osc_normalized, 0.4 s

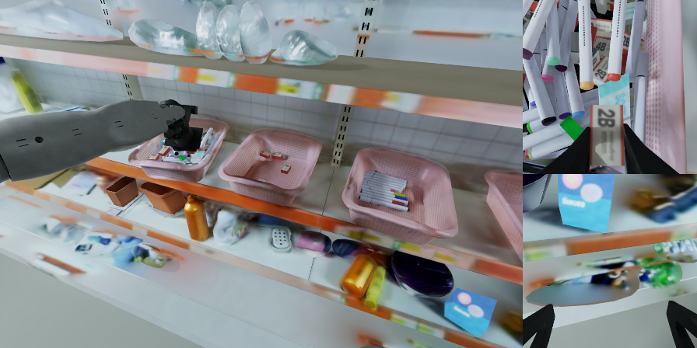R 600 -278 -201, 79 -8 -61, 1 -99 14, 89. L 579 676 116, 51 36 -78, 51 -86 -7, 25. Base. Head 33 36. Camera 112 80 546, 66 45 -59, 57 -82 1

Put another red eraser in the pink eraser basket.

[0.000, 0.000, 0.000, 0.000, 0.000, 0.000, -0.98, -0.007, 0.009, -0.002, 0.000, 0.004, 0.001, 1.00, 0.000, 0.000, 0.000, 0.000, 0.000]
